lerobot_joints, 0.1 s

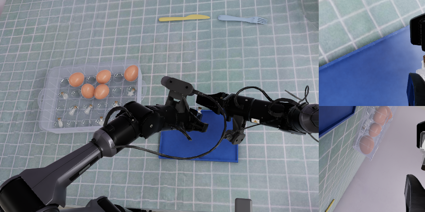R joints 36 111 -44 -42 -60 -96, 295 70 124, 32 93 -20, -30 30 91, 13. L joints -39 77 -46 -7 31 -5, 256 89 113, 34 -42 -84, -47 -85 24, 14. Camera -30 7 863, 38 21 -90, 6 -98 -21
{"right_j1.pos": 36.3, "right_j2.pos": 110.5, "right_j3.pos": -43.8, "right_j4.pos": -41.6, "right_j5.pos": -59.9, "right_j6.pos": -96.0, "right_grip.pos": 13, "left_j1.pos": -38.9, "left_j2.pos": 77.3, "left_j3.pos": -45.9, "left_j4.pos": -6.9, "left_j5.pos": 31.1, "left_j6.pos": -4.9, "left_grip.pos": 14}

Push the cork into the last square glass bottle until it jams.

{"right_j1.pos": 35.8, "right_j2.pos": 110.7, "right_j3.pos": -44.2, "right_j4.pos": -41.4, "right_j5.pos": -60.3, "right_j6.pos": -96.3, "right_grip.pos": 5, "left_j1.pos": -38.7, "left_j2.pos": 77.0, "left_j3.pos": -45.3, "left_j4.pos": -6.9, "left_j5.pos": 30.6, "left_j6.pos": -4.8, "left_grip.pos": 8}
